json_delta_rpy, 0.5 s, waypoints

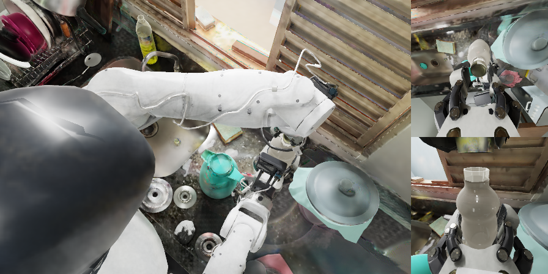R 509 -141 346, 98 19 4, 19 -98 0, 78. L 502 -138 450, 26 -4 -97, -14 -99 0, 36. Camera 125 -183 1179, 31 26 -92, 64 -77 0

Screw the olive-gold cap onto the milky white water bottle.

{"right": {"position": {"x": -0.1, "y": 0.0, "z": -0.1}, "grip": 0.32}, "left": {"position": {"x": 0.4, "y": 0.4, "z": -9.2}, "rotation": {"roll": 0.1, "pitch": 0.2, "yaw": 0.0}, "grip": 0.00}}
